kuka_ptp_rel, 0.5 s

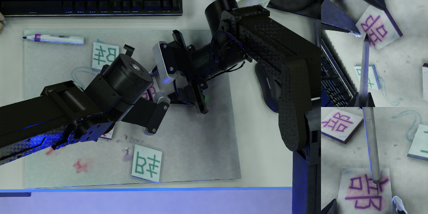R joints 13 133 92 -50 -52 -92, 376 -78 16, -21 76 -62, 97 25 -2, 54. L joints -49 107 71 -16 -24 75, 358 0 78, 62 -15 -77, -68 38 -63, 8. Camera -2 -1 874, 37 -9 -93, -1 -100 9

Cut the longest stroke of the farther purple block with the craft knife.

R: PTP_REL {A1 0.03, A2 0.00, A3 0.09, A4 -0.12, A5 0.13, A6 0.01}
R: GRIP(42.3)
L: PTP_REL {A1 -2.83, A2 -1.17, A3 -1.72, A4 -0.41, A5 -1.74, A6 -2.49}
L: GRIP(0.0)
